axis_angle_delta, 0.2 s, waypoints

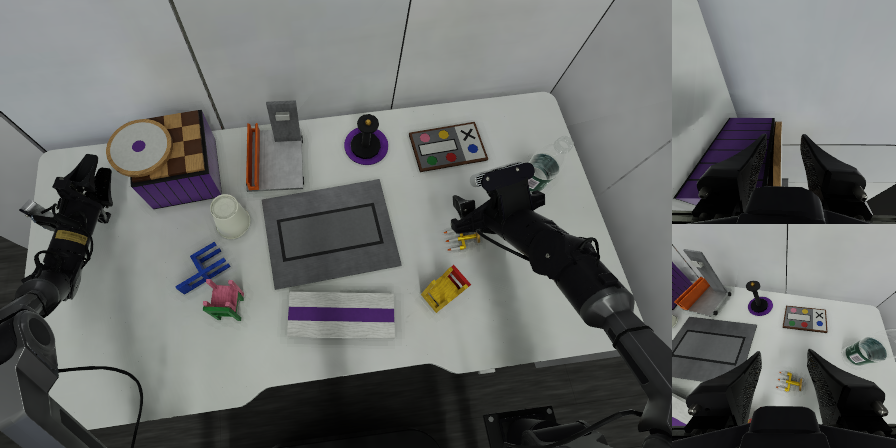R 399 -263 176, 72 15 -68, 22 -98 1, 58. L 557 410 134, 97 -24 1, -2 -2 100, 44. Camera 109 12 860, 36 -4 -93, -12 -99 0

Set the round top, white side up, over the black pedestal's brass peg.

right position: 0.0 0.0 0.0; gripper: 5.9
left position: -0.4 -0.3 -0.9; rotation: -0.73 0.56 -0.39 1.5; gripper: 4.4
